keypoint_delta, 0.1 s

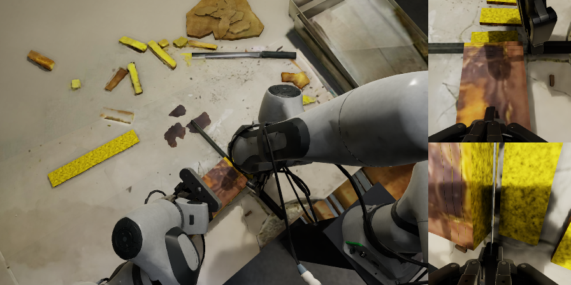R 129 921 152, -6 89 -46, 63 39 67, 17. L -26 884 125, 37 87 33, 66 1 -75, 1. Camera 943, 0 95 31, 100 0 0

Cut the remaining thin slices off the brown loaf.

R499499498513508513492494490 L500498498497501503503501497
